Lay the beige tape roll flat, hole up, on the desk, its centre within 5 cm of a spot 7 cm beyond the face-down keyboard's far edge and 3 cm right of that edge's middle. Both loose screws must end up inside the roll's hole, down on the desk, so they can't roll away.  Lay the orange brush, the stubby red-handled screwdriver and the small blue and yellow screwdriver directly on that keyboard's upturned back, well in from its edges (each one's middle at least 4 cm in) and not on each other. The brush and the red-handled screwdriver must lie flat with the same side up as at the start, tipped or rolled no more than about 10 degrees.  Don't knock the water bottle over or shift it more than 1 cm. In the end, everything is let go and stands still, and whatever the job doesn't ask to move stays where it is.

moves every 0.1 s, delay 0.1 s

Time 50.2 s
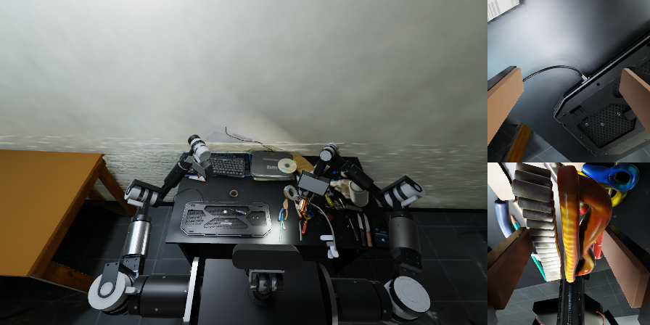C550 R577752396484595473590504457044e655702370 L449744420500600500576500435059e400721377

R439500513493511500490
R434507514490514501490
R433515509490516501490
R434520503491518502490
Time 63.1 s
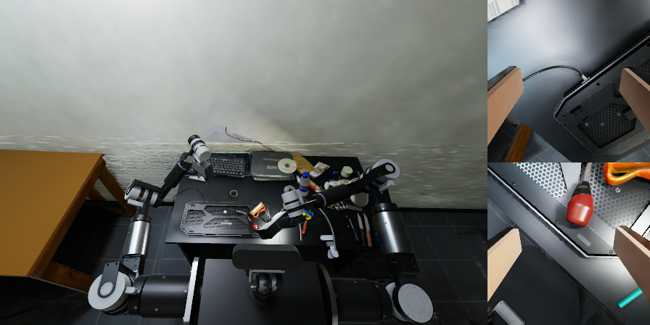C550 R526750356463588529574509567059e629674372 L449744420500600500576500435059e400721377

hold
hold
hold
hold
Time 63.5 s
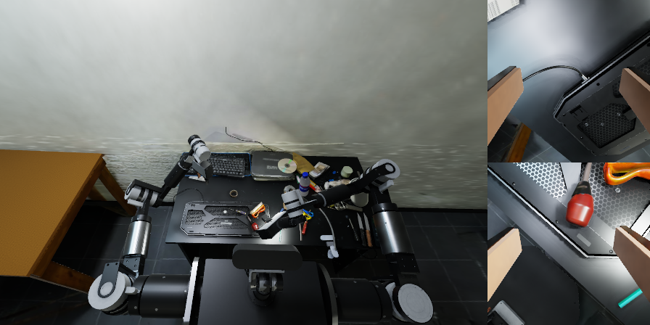C550 R526750356463588529574509567059e629674372 L449744420500600500576500435059e400721377

done
